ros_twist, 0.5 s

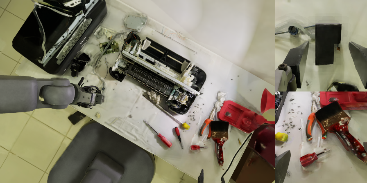R 295 -339 164, 78 20 -60, 24 -97 0, 88. L 259 255 56, 9 -19 -98, -90 -43 0, 48. Camera 360 93 928, 4 3 -100, 58 -81 1

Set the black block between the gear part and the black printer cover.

right_twist: {linear: {x: 0.000, y: 0.000, z: 0.000}, angular: {x: 0.00, y: 0.00, z: 0.00}}
right_gripper: {position: 0.088}
left_twist: {linear: {x: 0.006, y: -0.011, z: -0.056}, angular: {x: 0.00, y: 0.00, z: -0.02}}
left_gripper: {position: 0.048}
